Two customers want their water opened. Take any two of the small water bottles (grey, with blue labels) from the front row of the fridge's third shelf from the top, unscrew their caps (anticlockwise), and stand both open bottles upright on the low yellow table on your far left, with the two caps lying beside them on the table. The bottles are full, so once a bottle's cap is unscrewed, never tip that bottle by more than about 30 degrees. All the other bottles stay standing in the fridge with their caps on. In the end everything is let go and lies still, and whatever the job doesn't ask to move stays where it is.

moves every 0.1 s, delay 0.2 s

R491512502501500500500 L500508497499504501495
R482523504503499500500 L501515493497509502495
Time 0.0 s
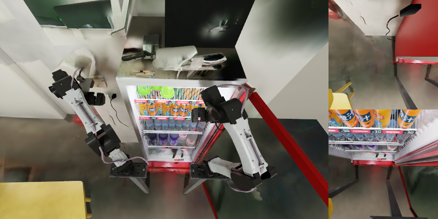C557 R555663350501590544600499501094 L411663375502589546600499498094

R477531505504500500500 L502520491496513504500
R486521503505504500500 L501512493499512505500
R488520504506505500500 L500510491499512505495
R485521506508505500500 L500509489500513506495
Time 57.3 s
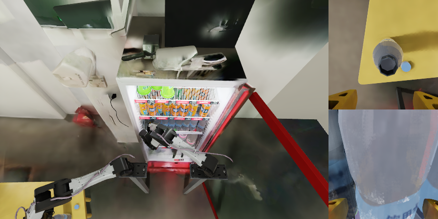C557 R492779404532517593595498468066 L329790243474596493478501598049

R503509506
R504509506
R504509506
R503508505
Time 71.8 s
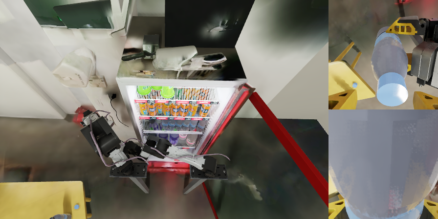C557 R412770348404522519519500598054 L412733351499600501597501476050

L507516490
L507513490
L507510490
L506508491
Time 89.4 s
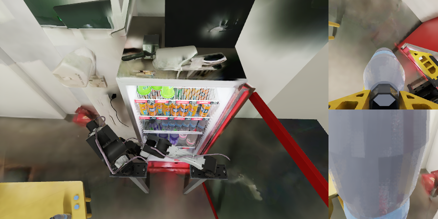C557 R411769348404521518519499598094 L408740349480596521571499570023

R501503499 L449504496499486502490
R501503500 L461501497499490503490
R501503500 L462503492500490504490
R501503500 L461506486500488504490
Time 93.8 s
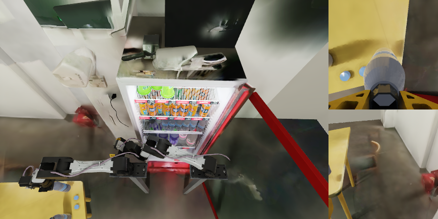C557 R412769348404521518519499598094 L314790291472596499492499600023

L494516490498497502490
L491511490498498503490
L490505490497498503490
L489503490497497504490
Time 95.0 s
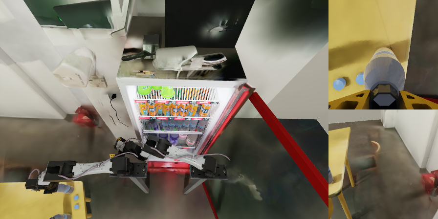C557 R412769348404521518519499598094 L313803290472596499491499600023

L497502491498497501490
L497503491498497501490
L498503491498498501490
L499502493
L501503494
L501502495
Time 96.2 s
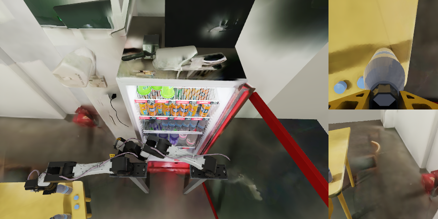C557 R412769348404521518519499598094 L312803289470596499490498600023

L503502498
L503502499
L503502499
L503502499
L503502499
L503502500
L503501500500499499528
L503500500500499499528
L506476502500500499540
L508453509503501499523
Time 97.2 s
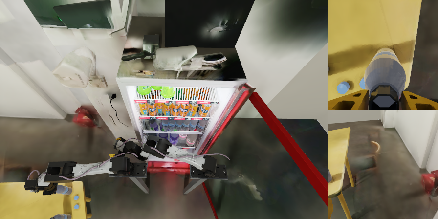C557 R412769348404521518519499598094 L311803287470595496489501599039

L507430513504502499535
L495410514505502504524
L486424513505502507511
L486450513505502506500
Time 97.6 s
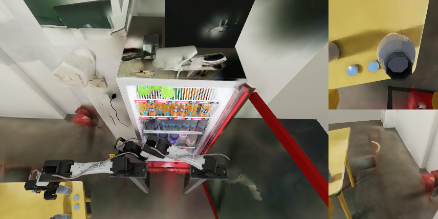C557 R412769348404521518519499598094 L319799286477597493488505599083

L496479515505502502500
L504496516506502499500
L504496516506502499500
L502494516506502499500
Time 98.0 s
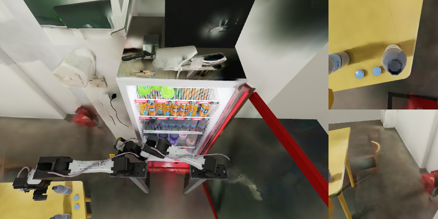C557 R412769348404521518519499598094 L314781285470595492488505599093

L500493514505502500500
L496491511504502502500
L495491508503502502500
L494490506502501502500
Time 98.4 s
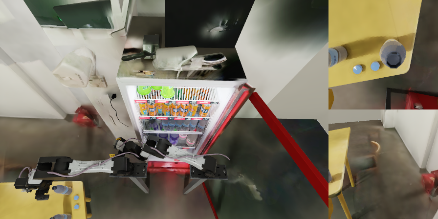C557 R412769348404521518519499598094 L316782286473596494487503599093

L494491504
L496494502
L498498500
hold
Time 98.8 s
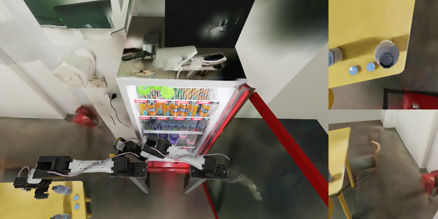C557 R412769348404521518519499598094 L315780288472596496488500599093

hold
hold
L498500499
L498500499
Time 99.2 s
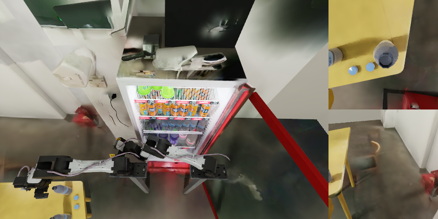C557 R412769348404521518519499598094 L315780288472596497488500599093

L498500499
L498500499
L498500499
hold
hold
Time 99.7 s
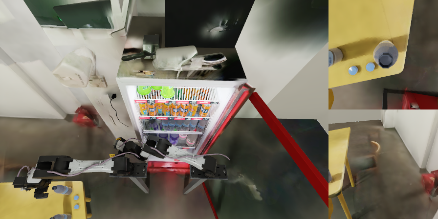C557 R412769348404521518519499598094 L315779288472596497488500599093

L502503499
L502503499
L502503500
L502503500
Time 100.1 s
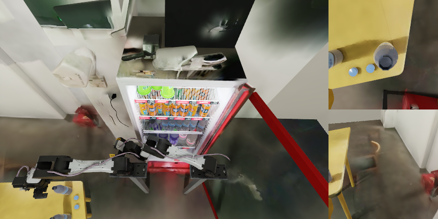C557 R412769348404521518519499598094 L314779288471596496488500599093

L502503500
L502503500
L502503500
L502503500
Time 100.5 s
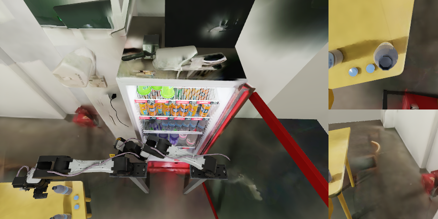C557 R412769348404521518519499598094 L314779288471596496488500599093

L502503500
L502503500
L502503500
L502503500
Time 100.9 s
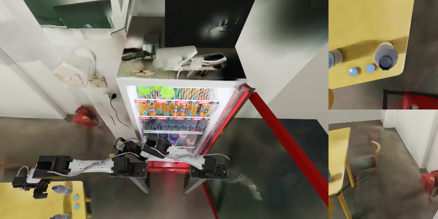C557 R412769348404521518519499598094 L314779288471596496488500599093

L502503500
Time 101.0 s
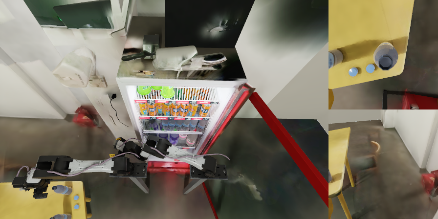C557 R412769348404521518519499598094 L314779288471596496488500599093

done
